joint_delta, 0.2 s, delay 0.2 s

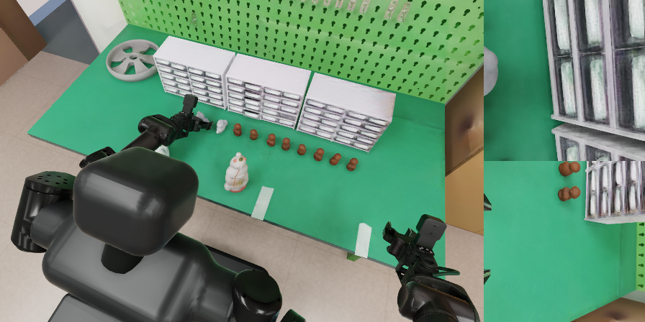R joints 131 -72 -92 -108 -90 1 1, 395 -562 194, 76 2 -64, 3 -100 0, 53. L joints -33 22 -30 -55 36 28 3, 668 267 16, 78 -10 -61, -12 -99 1, 99. Camera -16 -218 1040, 46 20 -87, 39 -92 0

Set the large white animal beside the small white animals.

R500500500500500500500501 L528526511427519533522501
